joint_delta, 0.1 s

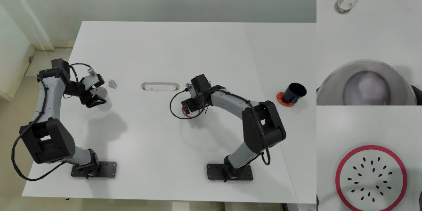R joints 25 93 56 -32 -1 0, 320 -158 58, 32 16 -93, 43 -90 -1, 98. L joints 16 82 73 -71 38 72, 289 282 199, 30 -56 -77, -87 -49 2, 80. Camera -165 7 899, 50 2 -87, 2 -100 0

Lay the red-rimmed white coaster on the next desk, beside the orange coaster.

R500499494502504503501 L500500500500500500493
